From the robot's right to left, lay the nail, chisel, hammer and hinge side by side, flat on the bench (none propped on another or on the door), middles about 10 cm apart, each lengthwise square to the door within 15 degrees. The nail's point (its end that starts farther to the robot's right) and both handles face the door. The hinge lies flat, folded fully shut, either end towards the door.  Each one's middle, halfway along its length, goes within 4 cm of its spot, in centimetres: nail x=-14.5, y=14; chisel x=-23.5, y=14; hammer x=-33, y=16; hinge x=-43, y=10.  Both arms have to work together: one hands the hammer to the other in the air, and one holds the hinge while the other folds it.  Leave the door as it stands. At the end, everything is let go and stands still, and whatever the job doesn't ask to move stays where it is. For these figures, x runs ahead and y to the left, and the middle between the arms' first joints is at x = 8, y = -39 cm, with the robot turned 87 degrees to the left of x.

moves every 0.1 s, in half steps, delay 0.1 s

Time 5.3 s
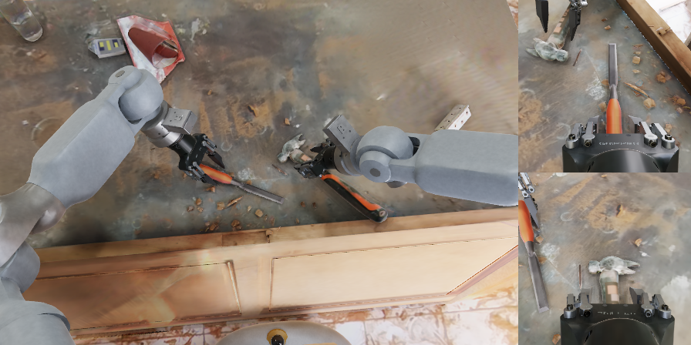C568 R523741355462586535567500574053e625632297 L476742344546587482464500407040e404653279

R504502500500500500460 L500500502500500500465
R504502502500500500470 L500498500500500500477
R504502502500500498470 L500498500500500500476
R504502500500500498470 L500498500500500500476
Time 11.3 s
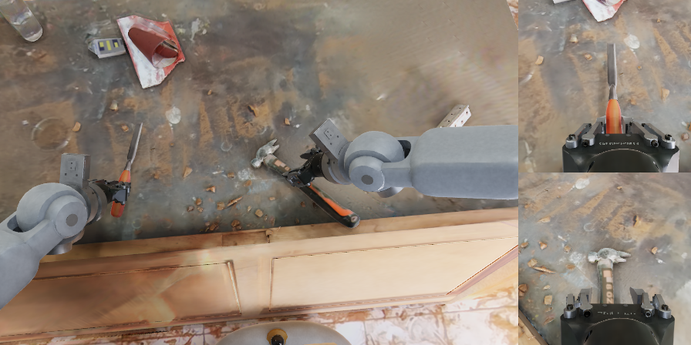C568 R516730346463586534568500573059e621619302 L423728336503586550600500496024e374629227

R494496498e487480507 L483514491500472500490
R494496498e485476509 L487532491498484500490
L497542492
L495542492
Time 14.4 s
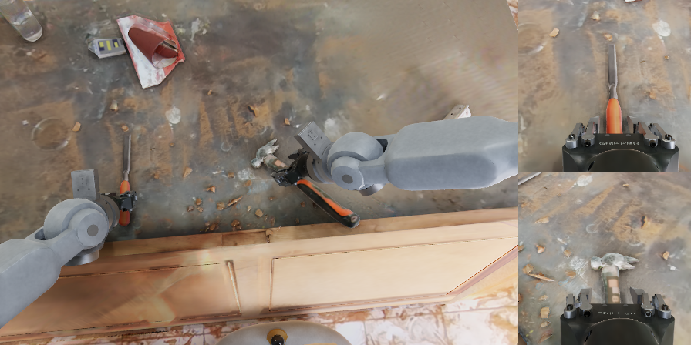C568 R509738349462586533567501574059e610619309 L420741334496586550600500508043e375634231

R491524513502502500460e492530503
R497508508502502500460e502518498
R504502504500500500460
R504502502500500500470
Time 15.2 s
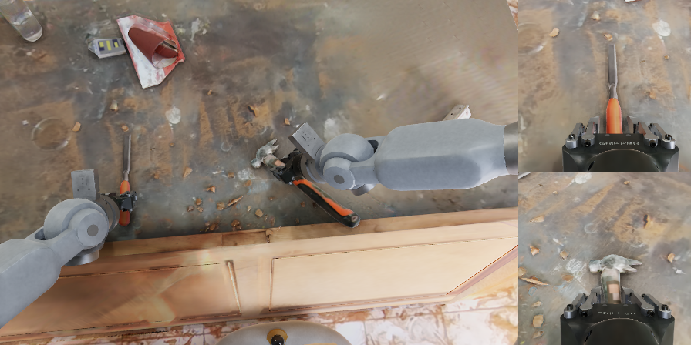C568 R508742351463586534567500574031e608622310 L420741334496586550600500508043e375634231

R496434506
R491430507
R494456506
R494478504
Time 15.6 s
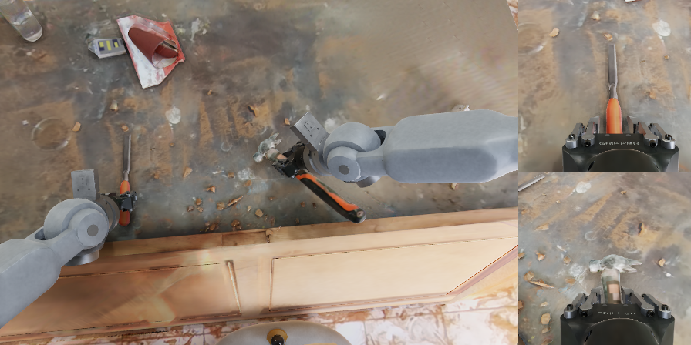C568 R508731351463587534568500574031e610617309 L420741334496586550600500508043e375634231

R496492500
R496494502
R496494504
R496494504
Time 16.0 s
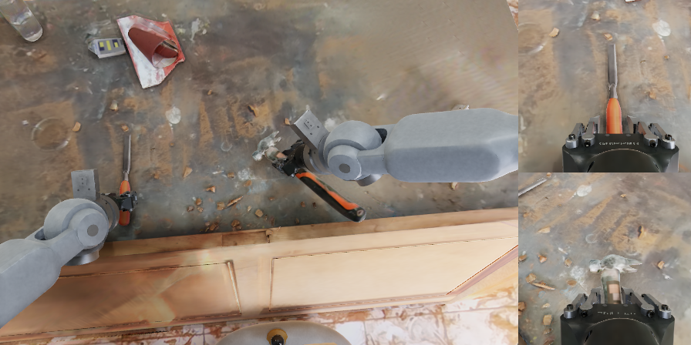C568 R508731351463587534567500574031e611617308 L420741334496586550600500508043e375634231

R498494504
R498496502
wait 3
R494492502497504510490 L502470498
R486486501495506520490 L506442494
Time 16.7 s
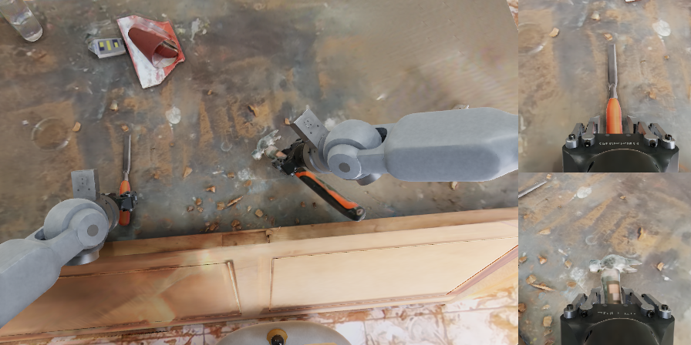C568 R507729351461585534568502573031e612617308 L420741333496587549600500509043e375633230

R488488501493508522490 L510420503
R494496500493504514490 L510444503
R490490503493506520490 L520460505507502484500
R481482507490510529490 L532466504508502468500
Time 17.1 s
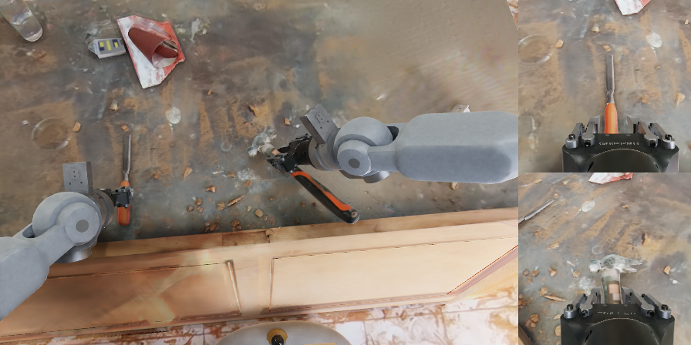C568 R504726351450581531569516571031e616619305 L423729333501586551600495507043e374629226

R481482509488512533490 L532466506510500465500
R481482509486512533490 L538474509510500465500
R481482509486512533490e530546474 L540480507510500465505
R481482509488512535490e528550474 L540482507510500465505
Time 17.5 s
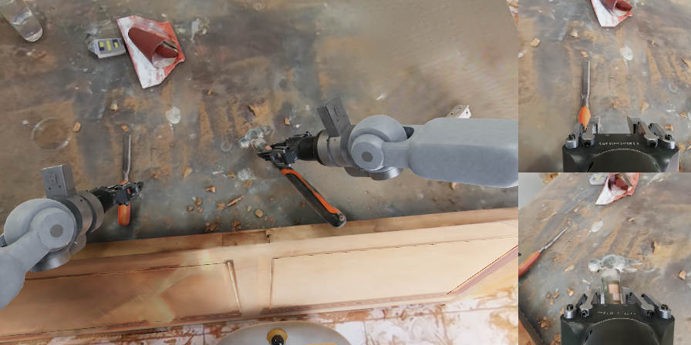C568 R499722352435571529568536564031e621624302 L431723334521580556595471505043e373624220

R481482507488512535490 L538484507510500465505
R481482507488512533490 L538484507511500463500
R479480507488512533490 L538484507509500462500
R480482505488510535490 L538484507508500464500
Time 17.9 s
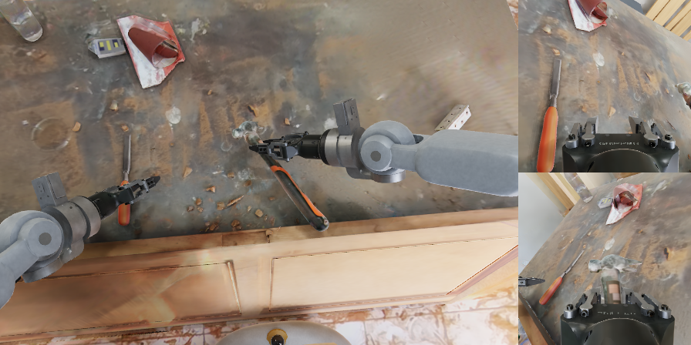C568 R494717353421555529560558555031e625632298 L441719335543566561583445501048e373622218

R482484505488510535490 L539484509510500465500
R483484507486512533490e503554482 L544486507508500464500
R481482507486510533490e501556482 L542486507508500464505
R478478506488510535490 L544484507511500463505
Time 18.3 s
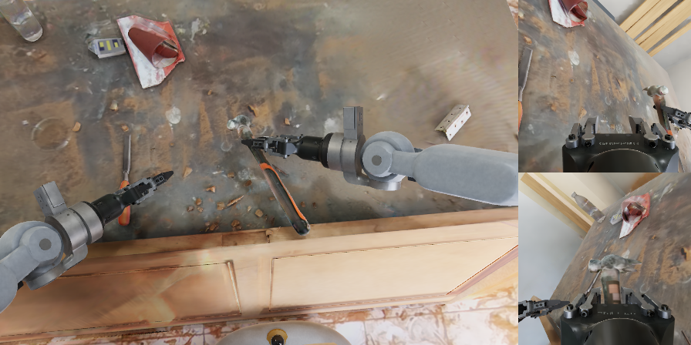C568 R489711354411534531545578543031e626642294 L452714337560545566563422495050e373626221

R477482508488512535490 L542486507511500463505
R476482502486510535490 L542486507509500462500
R476482502486510535490 L542486507508500464500e509558517
R476480504488510535490 L544486507510502465500e513566515
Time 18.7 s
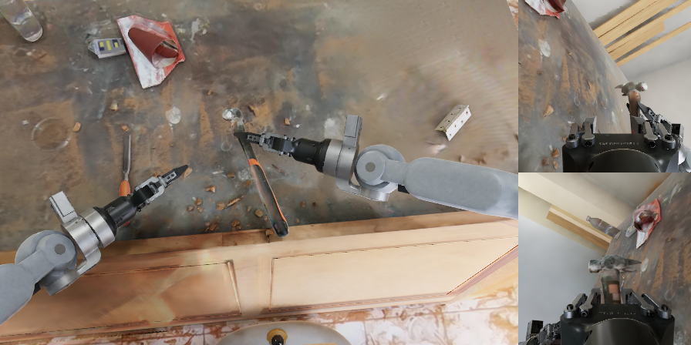C568 R486707356408516535529590534031e624650292 L460710337570525567542410490054e374632225

R484492499493506520490 L524490508507500478500
R486494499493504516490e489538487 L517492509505498482500
R486484503493506522490e487542485 L521484509508500476500
R484486501490506523490 L530490506508502476500
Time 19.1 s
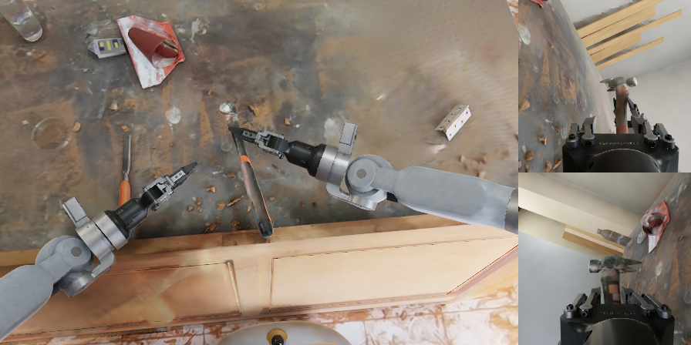C568 R483704357408503539515595528031e621657291 L467707338573508568524404485054e376641227

R490496499495504514490 L512498505503500488500
R492494499497502510490 L510498503503498490505
R492492499495502512490 L512494503503500488505
R490492499495502512490 L516496503503500488500
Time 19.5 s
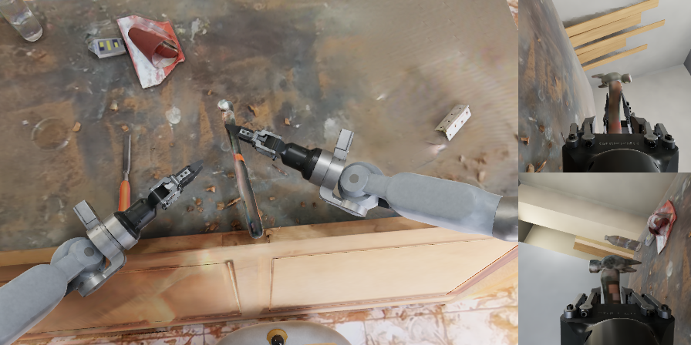C568 R481702357409495542506597524031e619662289 L470706338574498568514403482057e378647230

R490494497495502512490 L510496505503500490500
R492494497497502510490 L510496503503500492500
R492496497497502508490 L510496503502500494500
R494494500497502508490 L512496503503500492500
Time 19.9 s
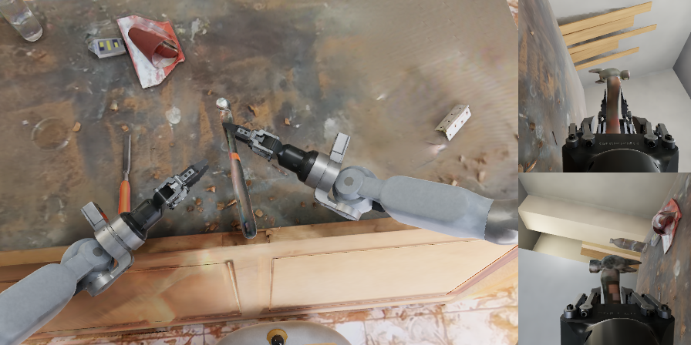C568 R480701357411491544500598522031e617665289 L473705339574492567507402481059e379651231

R494494500497502508490 L510496505503500492500
R494496498498502506490 L504498504
R496498498
R496498496
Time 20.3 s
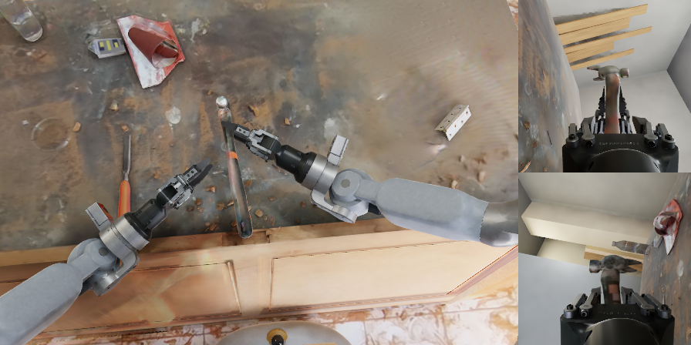C568 R479701358412488545497598520031e616667288 L474705339573489567504402480059e380653232

R496498496
R496498496
hold
hold
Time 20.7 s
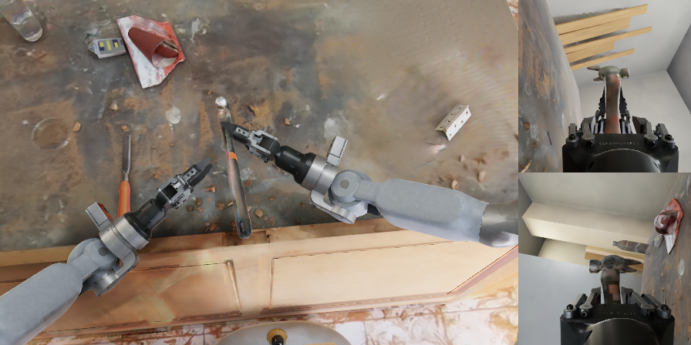C568 R479700357412488545497598520031e616667288 L474704339573489567504402480059e381653232

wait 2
L519496515
L534496528
L536490533
L524494526
L519496521
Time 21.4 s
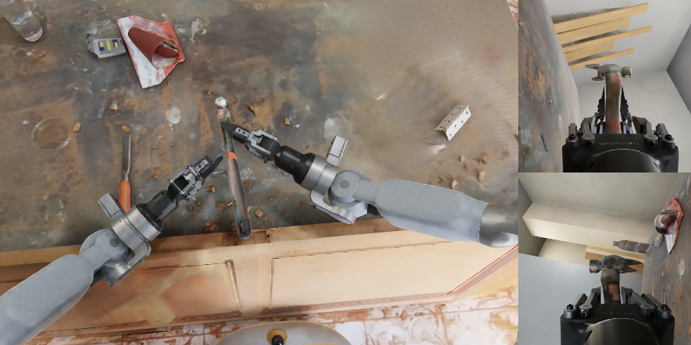C568 R479700357412487545496598520031e616667288 L481703345573489567503402480059e383656235

L515498517
L511496515
L509498513
L509498511e508514501
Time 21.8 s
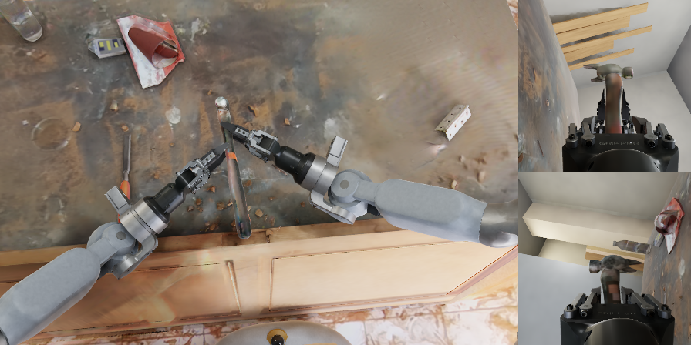C568 R479700357412487545496598520031e616667288 L484703347573489567503402480059e384659237

L507498511
L507500509
L510500507
L508500505
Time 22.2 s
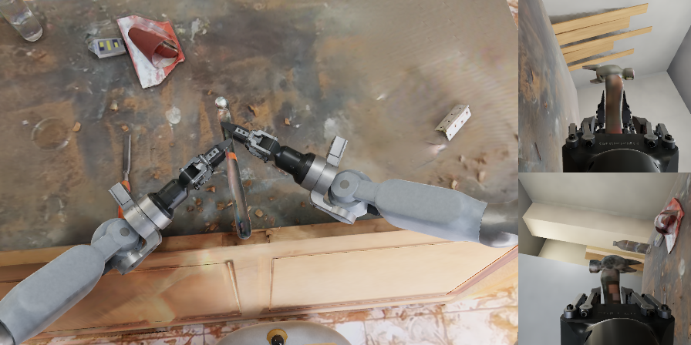C568 R479700357412487545496598520031e616667288 L485703349573489567503402480059e385660237

L504500502502500500460
L500500502502498500460
L500500502500498500460
L500500498500500500470
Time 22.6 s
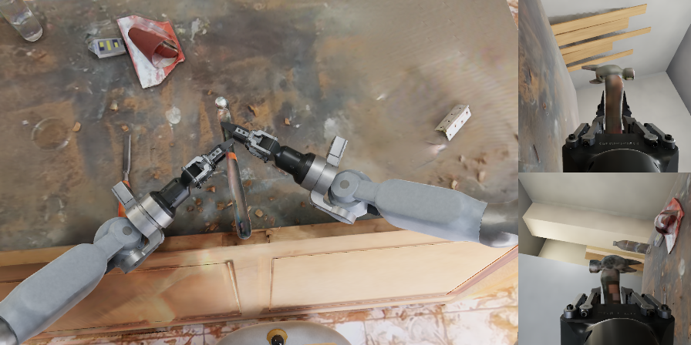C568 R479700357412487545496598520031e616667288 L486703350573488568503402479028e385661238

L500500498500500500472
L500500498500500500472
L500500498500500500472
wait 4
R500500500500500500524
R500500500500500500524
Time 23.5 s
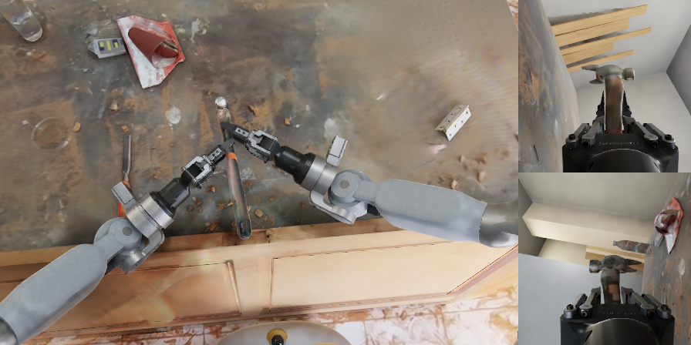C568 R479700357412487545496598520032e616667288 L486703350573488568503402479028e385661238

R500500502500500500521
R502508500500500498506 L500494504
R502508500 L500494504
R502506500 L500494504
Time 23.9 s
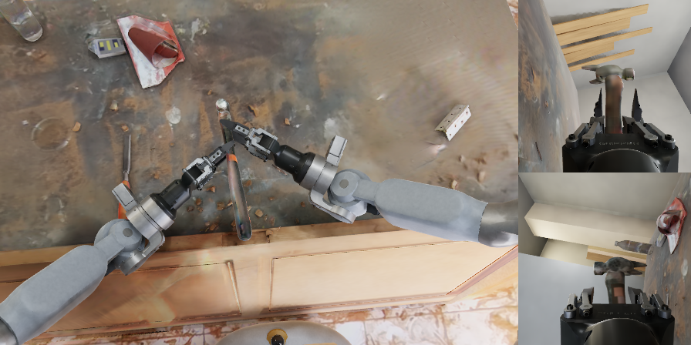C568 R478699357412487545496598521054e616667288 L486703349573488568503402480028e385661237

R502506502 L500496502
R529508490 L470498500500500502490
R556510478 L440500496
R570514469 L422504499500498506490
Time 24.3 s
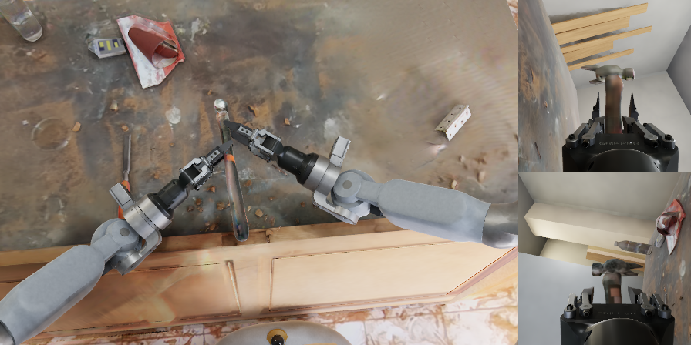C568 R484700356412487545497598521054e619666287 L481703348573489567504402479028e384659236

R540508475 L452506501
R541510491493502491500 L462510503497500514490
R556510500487504483500 L456514505494500524490
R566508507487506483500e555470460 L445512508496498526490
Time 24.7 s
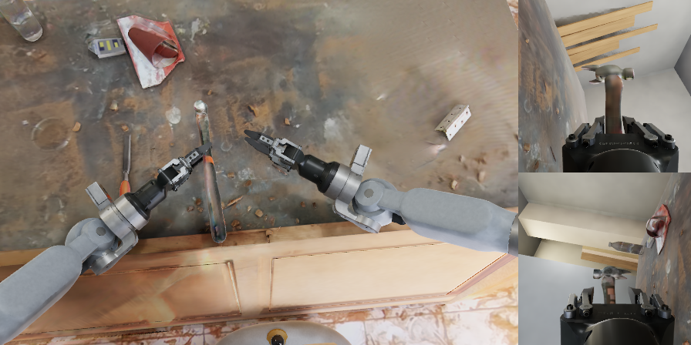C568 R495704354412496548504599516054e628661281 L470705349573498568515403482028e381653233

R560502506489506483495e549472459 L453512507494500524490e485470479
R564506508487508483495 L453514507494500526490e487472479
R561504510487508483500 L451510509496498524490
R559504512489508481500 L451512507494498524490
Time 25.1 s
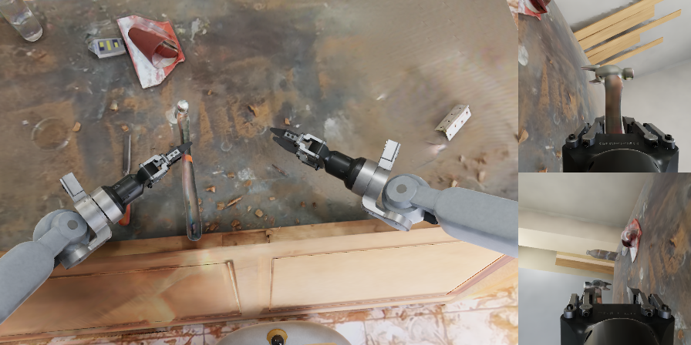C568 R508707356415512552518598506049e637654275 L460708350572514568532406485028e378645230

R563504512487508481500 L451512509494498526490
R561504512487506483500 L451510511496498524490
R559502512489506483495e528474468 L453510511496500524490
R563504514487508481495e526476466 L449514509494500528490
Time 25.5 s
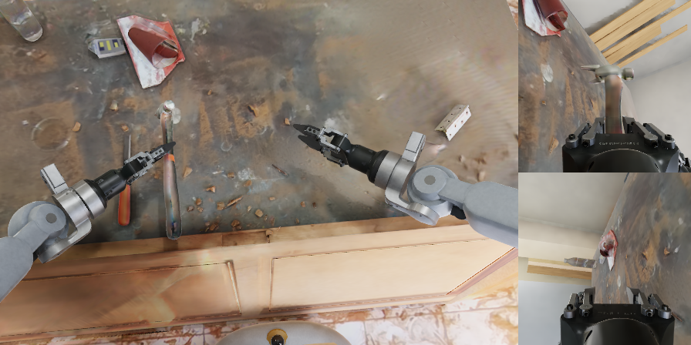C568 R519709359420527554530595497049e643647270 L452711352569527567546412489028e376640228

R559506512489508481500 L447508510496498526490
R559504512489508481500 L449508511496498524490
R563504512487508481500 L449514511494498526490
R559502514489506483500 L449510511494498524490
